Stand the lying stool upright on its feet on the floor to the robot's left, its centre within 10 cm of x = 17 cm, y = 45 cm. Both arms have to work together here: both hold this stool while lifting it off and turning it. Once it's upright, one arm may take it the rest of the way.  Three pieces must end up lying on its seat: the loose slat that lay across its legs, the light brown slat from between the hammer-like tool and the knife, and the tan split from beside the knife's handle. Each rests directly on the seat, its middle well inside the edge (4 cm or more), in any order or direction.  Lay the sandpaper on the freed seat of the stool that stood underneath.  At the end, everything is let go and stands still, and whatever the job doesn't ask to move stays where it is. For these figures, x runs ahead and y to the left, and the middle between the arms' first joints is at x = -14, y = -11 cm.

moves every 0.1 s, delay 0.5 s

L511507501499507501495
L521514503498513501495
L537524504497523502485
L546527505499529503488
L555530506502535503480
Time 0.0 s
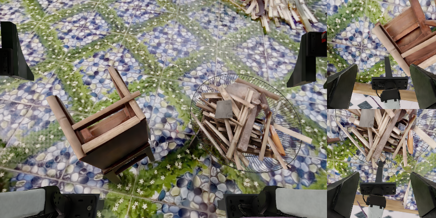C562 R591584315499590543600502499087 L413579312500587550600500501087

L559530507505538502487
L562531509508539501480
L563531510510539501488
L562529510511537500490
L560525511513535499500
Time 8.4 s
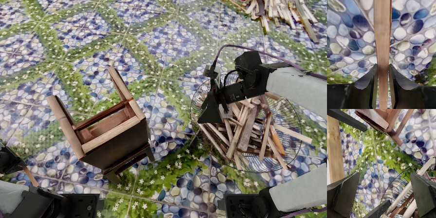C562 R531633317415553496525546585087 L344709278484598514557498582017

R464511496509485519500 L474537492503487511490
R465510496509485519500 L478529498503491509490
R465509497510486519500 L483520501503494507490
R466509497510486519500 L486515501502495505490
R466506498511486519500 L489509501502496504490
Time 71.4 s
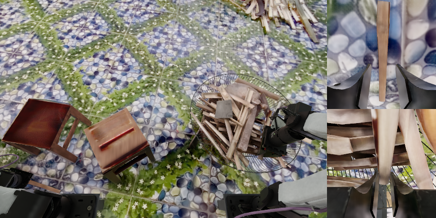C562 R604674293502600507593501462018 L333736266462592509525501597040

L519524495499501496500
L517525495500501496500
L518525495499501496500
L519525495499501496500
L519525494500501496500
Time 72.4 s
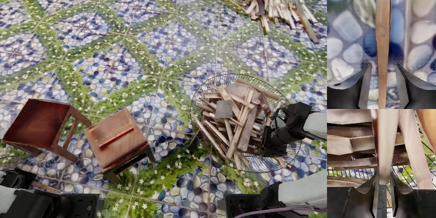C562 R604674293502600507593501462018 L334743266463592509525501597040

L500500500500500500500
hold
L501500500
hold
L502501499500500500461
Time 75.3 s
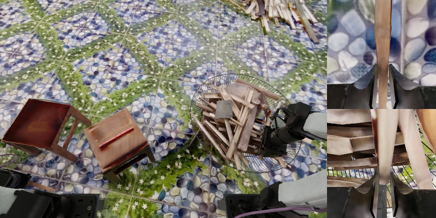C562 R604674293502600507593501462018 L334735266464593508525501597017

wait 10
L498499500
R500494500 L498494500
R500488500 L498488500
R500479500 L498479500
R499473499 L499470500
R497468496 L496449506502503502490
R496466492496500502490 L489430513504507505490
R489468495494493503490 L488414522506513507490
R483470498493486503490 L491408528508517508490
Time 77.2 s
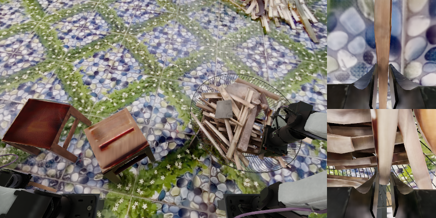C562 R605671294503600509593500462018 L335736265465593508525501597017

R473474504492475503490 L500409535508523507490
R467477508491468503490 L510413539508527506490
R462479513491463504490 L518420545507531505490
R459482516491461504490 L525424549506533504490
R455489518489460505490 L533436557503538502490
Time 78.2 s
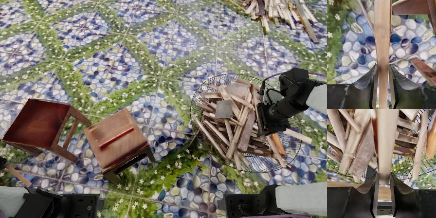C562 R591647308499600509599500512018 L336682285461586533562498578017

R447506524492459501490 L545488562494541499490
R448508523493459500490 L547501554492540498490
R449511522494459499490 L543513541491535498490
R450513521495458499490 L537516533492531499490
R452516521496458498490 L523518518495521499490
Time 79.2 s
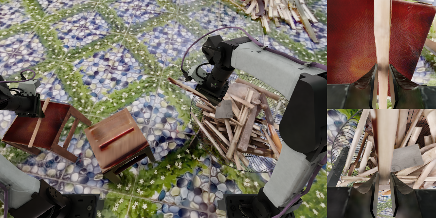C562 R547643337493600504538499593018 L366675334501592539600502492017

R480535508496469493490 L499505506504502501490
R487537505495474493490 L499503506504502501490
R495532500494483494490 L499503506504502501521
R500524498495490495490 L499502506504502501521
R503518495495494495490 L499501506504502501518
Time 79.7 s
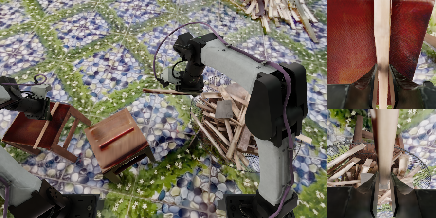C562 R530647348492600505490495599018 L369682333505594535599499488017

R503516494496496495490 L500501505503502500500
R503516493496498495490 L502501503
R503516493496498496490 L503502500
R503515493495499496490 L503501499
R502513494496499497490 L502501499
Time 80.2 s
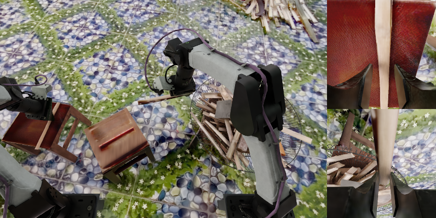C562 R526653350493600503470495595018 L368683334504593536599501488037

R502507496498500498490
L501495499
R500498500 L500489499
R500498500 L500480499
R500498500 L500471499
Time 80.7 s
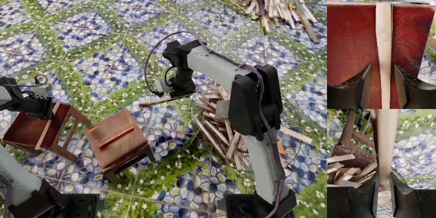C562 R526656349496600499468500595018 L368683335504592538599501486037

R500498500 L513463500502502498500
R500498500 L525456502505505496500
R500498500 L544453504508509494500
R500498500 L560457504510512491500
R500498500 L577463504512517488508
R500498500 L583465504514518486508
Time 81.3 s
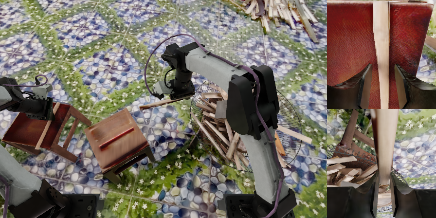C562 R527657349497600499467500594018 L369682334506593537599499486037

L584465507518520485509
R500498500 L582464511521520486500
R500498500 L583464513524522486506
R500497501 L584464513525523485500
R499497501 L585464513527525484506
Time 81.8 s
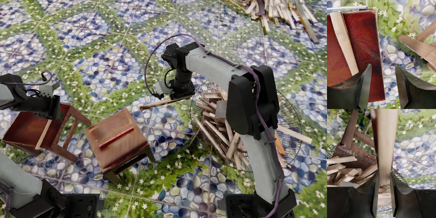C562 R527657349497600498467501594018 L392672331524588541595488470044

R499496502 L585463512527525484505
R499496502 L584462510527526484500
R499496502 L583460509527527485500
R499496502 L577459509527527485500
R499496502 L572460507526526486500
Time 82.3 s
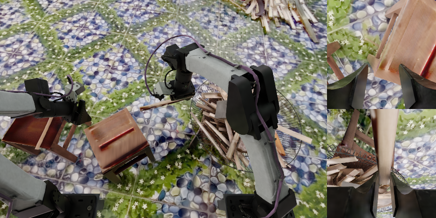C562 R527658348498600498467501594018 L426667329553572546578481440053

R499496502 L561464506523522488500
R499498502 L552470503519519489500
L533479503513511492500
L517486503507506494500
L507489503504502496500
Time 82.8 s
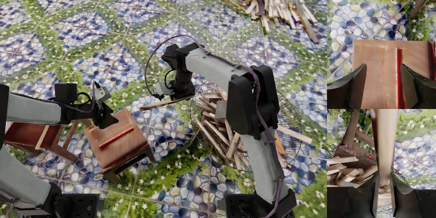C562 R527657348497600498467501594018 L457660328579550537548489413056

L504491502502501497500
L504492502
L503493501
L503494501
L502495501
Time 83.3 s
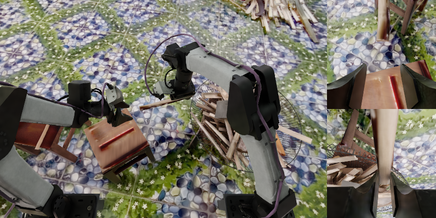C562 R527657348497600498467501594018 L469654329587538530533500406056

L502496501
L501497501
L501497501
L501497501
L501498501
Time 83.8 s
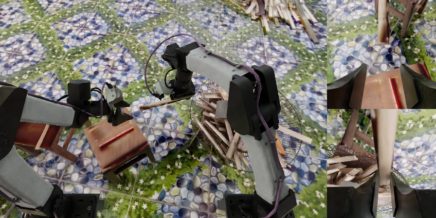C562 R527657348497600499467500594018 L470653329588536530533500406056

L500498501
L500497501
L500498501
L500498501
L500498501
L500498501
L500498501
L500498501
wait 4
L512501505
L522501509
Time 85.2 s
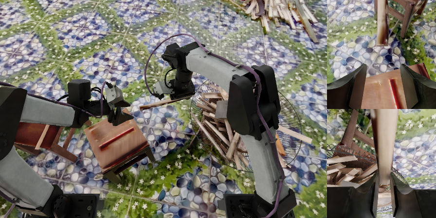C562 R527657349497600499467500594018 L470653329588536530532500405056

L528502512
L524505517
L516509519499495502500
L511511517498495502500
L508511516498495502500
L507511515499496502500
L506512514499496502500
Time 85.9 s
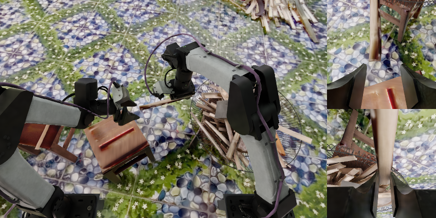C562 R527657349497600499467500595018 L479650329590534527528501404056

L506512513499496502500
L505512512499496502500
L504512512499496502500
L502512512499496502500
L501512511499497502500
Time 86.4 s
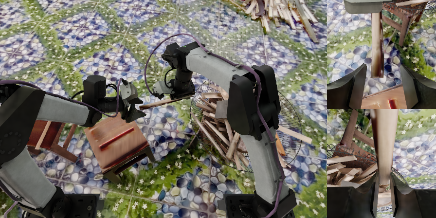C562 R527657349497600499467500595018 L484651332590534527529501404056

L499512510499497502500
L499512510499497502500
L499512509499497502500
L499511509499497502500
L498509507499497502500
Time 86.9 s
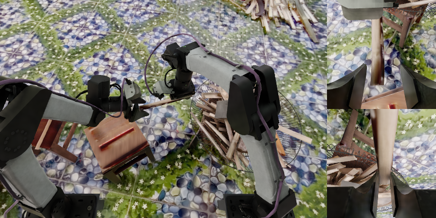C562 R527657349497600499467500595018 L486651332590534528529501404056

L499505504
L499502503
hold
L500500500500500500460
L500500500500500499460
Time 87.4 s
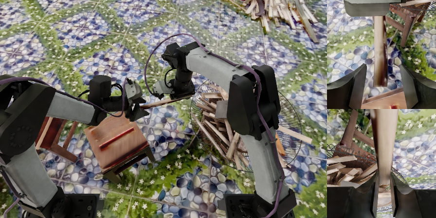C562 R527657349497600499467500595018 L486654334589536529531501405056

L500500499500500499460
L500500499500500499480
L500500499499501500480
L500500499499501500480
hold
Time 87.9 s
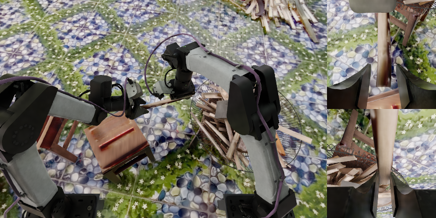C562 R527656349497600499468500595018 L486654335588536530532501405021

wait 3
R500501499499499500526
R500501499499499500526
R500500499499499499523
R501501498 L499502496
R501502498 L499502496
R502504496 L499502497
R502503496 L500501497
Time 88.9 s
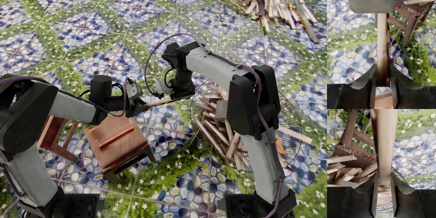C562 R527656349497600500468499595042 L486654336588536530532502405021

R502503496 L500501498
R502503497
R503496498
R505489500
R508478502 L494500497
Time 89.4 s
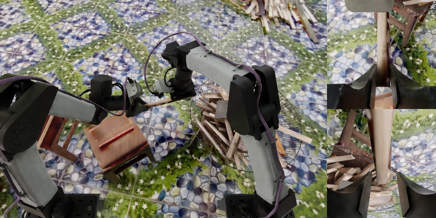C562 R526656350497600500467499595043 L486654335588536529531500405021

R510470503 L489500495
R520468496498506501500 L481501492
R532469490496511501500 L474500490
R547471480494519501500 L461498490500497500490
R554468472493525503500 L454495490500495499490
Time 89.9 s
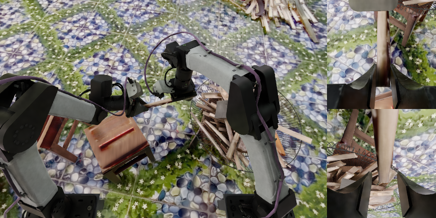C562 R527654349498600499466501594043 L486654335589536529531500405021

R559468464493532504500 L443494489500492499490
R559471460494535505500 L436497488498490499490
R562479455494539505500 L430499486497487498490
R562485453496541505500 L427501485497484498490
R561489455500543505500 L426503482497482498490
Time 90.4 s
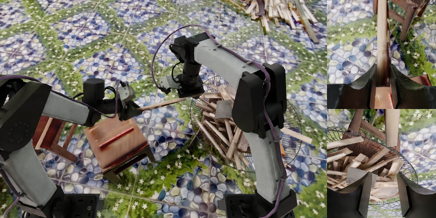C562 R539649346500600492478508597043 L475657332587538531535496406021

R559493459505543505500 L426503481498481498490
R557496461509543504500 L425503481499480498490
R557499463512543502500 L426503480499479498490
R556503464514543500500 L427503479500479498490
R555506466515542498500 L429505478500479499490
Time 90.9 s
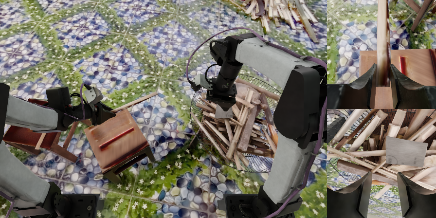C562 R567644327494598480524521595043 L444659329578538549556491418021

R553510468517541496500 L429507478500480499490
R552511471517540494500 L428509479500480500490
R549513475517538492500 L427510481501481501490
R547514478516537491500 L427511481501482502490
R540515483514532491500 L430512481501484503490
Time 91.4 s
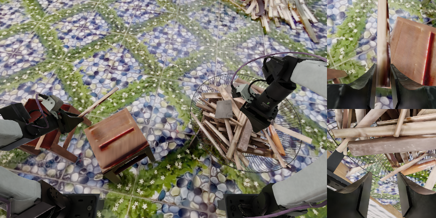C562 R593646306486598489571518569043 L410661323557538573581490442021

R535516487513528491500 L432513481501485504490
R524509498511519492500 L438514481501487504490
R516503505510511493500 L443516482501489504490
R511497510509506493500 L453519485500491504490
R508497508507504494500 L461520488500493504490
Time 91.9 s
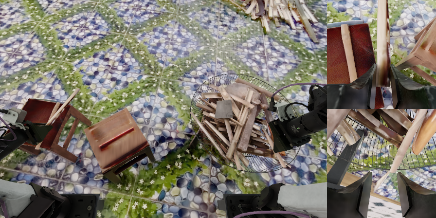C562 R611652290489599505596509528043 L377665315530539587595494470021

R506496505506504495500 L478523493500496503490
R505496505506503495500 L487525497500498503490
R504497504505503496500 L491523499500500503490
R504498503503502497500 L491521500500500504490
R503500501 L490515500501500505490
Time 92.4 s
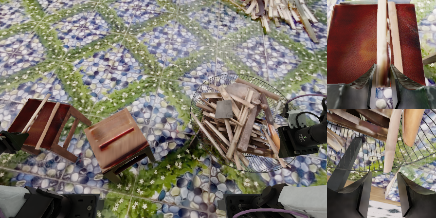C562 R615656289493599511599505515043 L355671309514539591599498486021

L491512500501499505490
L492508500501499504490
L492505499500499503490
L493504499
L493504499
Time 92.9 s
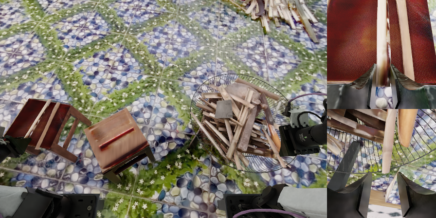C562 R616655290497599515599501513043 L354680308513540591599497486021

L494504498
L495504498
L496504498
L496503498
L496502498
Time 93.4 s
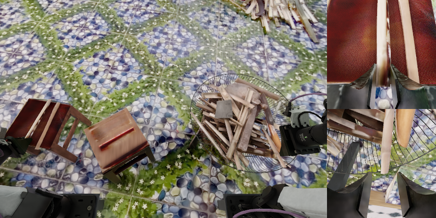C562 R617655290498599515599500512043 L353681308513539591599500486021

L497502498
L498501499
hold
hold
hold
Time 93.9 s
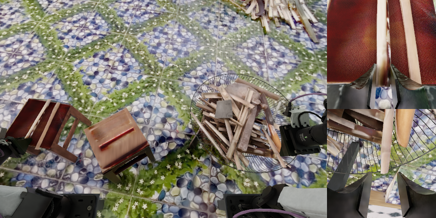C562 R617655290498599515599500512043 L352682308512539591599500486021

R501515499501501500492 L500500500500500501517
R503528498501503500492 L500500500500500501517
R502527498500503501495 L501500500500500500515
R503529502 L503500500
R504527506501503500500 L503500500
R503524505 L503500500
R502521504501503500500 L503495499
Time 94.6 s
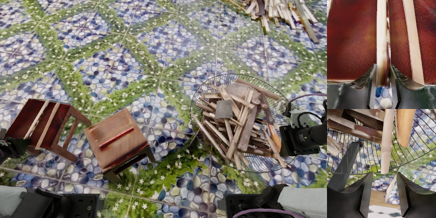C562 R616657288498599515599500511036 L351682308511539591599502487036

R502519504501503500500 L503489498
R501515503 L503489498
R500511501 L503485497
R500507501 L502482497
R499506500 L502479496
